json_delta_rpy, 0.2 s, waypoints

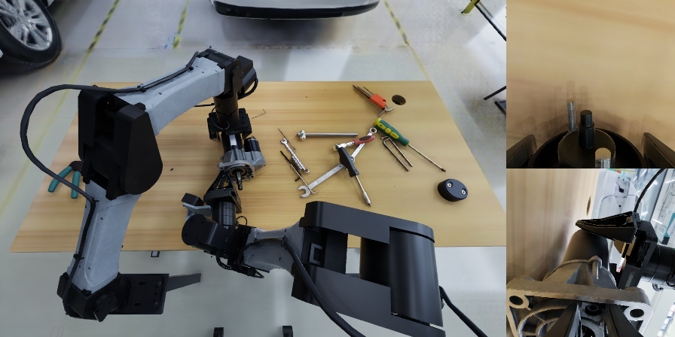R 270 77 60, 99 6 -16, 14 21 97, 19. L 415 70 28, 1 1 -100, 20 -98 -1, 71. Camera 55 5 547, 44 -1 -90, 0 -100 1

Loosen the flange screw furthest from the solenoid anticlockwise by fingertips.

{"right": {"position": {"x": -41.6, "y": -7.2, "z": 22.8}, "rotation": {"roll": 0.5, "pitch": 0.1, "yaw": 6.0}}, "left": {"position": {"x": 1.2, "y": 0.3, "z": 11.7}, "rotation": {"roll": -0.1, "pitch": 0.1, "yaw": -0.6}, "grip": 0.78}}
